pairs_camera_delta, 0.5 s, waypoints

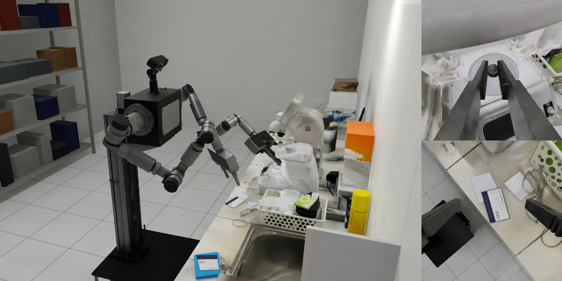R 101 180 1712, 36 78 52, 51 30 -80, 83. L 332 104 1818, 64 72 -27, -62 27 -74, 13. Base. Head 0 33. Camera 877, 0 -94 -34

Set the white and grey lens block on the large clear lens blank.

R: position x=+0 y=+0 z=+0 rotation rx=+0.0 ry=+0.1 rz=+0.0 grip=+1 | L: position x=+0 y=+2 z=-2 rotation rx=+0.3 ry=-0.2 rz=+0.5 grip=+17 | base forward=+0 left=+0 turn_left=+0.0 | head pan=+0.0 tilt=-0.1
